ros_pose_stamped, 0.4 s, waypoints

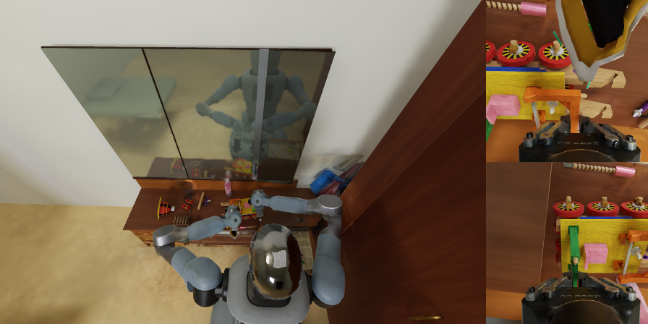R 560 30 147, 49 9 -87, -18 98 0, 8. L 530 180 116, 64 12 -76, -18 98 0, 13. Camera -124 76 1340, 66 2 -75, 3 -100 0
right_pose: {position: {x: 0.5600, y: 0.0297, z: 0.1468}, orientation: {x: -0.088, y: 0.962, z: 0.024, w: 0.256}}
right_gripper: {position: 0.0079}
left_pose: {position: {x: 0.5299, y: 0.1801, z: 0.1158}, orientation: {x: -0.083, y: 0.933, z: 0.032, w: 0.347}}
left_gripper: {position: 0.0133}

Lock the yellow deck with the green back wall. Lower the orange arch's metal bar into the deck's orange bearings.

right_pose: {position: {x: 0.5599, y: 0.0288, z: 0.1468}, orientation: {x: -0.085, y: 0.961, z: 0.021, w: 0.262}}
right_gripper: {position: 0.0000}
left_pose: {position: {x: 0.5329, y: 0.1788, z: 0.1118}, orientation: {x: -0.082, y: 0.934, z: 0.027, w: 0.347}}
left_gripper: {position: 0.0000}
